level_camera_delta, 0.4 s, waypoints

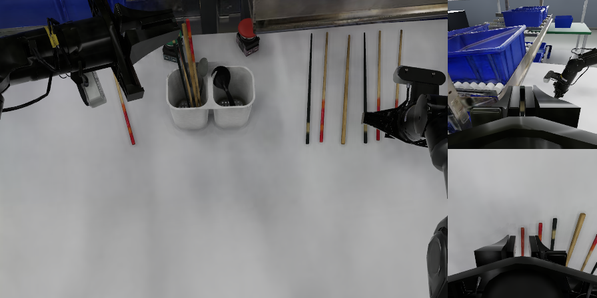R 320 984 361, 4 96 26, -99 -1 16, 20. L -72 637 371, 89 24 38, 38 5 -92, 5. Camera 1019, 0 95 31, 100 0 0

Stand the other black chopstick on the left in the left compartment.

R500500500500500500499 L499571520491500501495
